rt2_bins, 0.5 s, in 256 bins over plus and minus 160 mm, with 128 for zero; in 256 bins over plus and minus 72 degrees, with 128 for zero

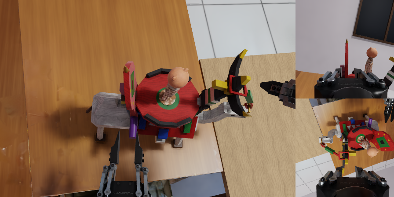R 475 -63 415, 53 21 -82, 9 95 30, 32. L 437 154 276, 100 -10 0, -10 -98 20, 31. Camera 294 213 872, 34 -16 -93, -6 -99 14

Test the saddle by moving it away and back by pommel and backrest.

1 128 128 128 128 128 128 177 128 128 128 128 128 128 177
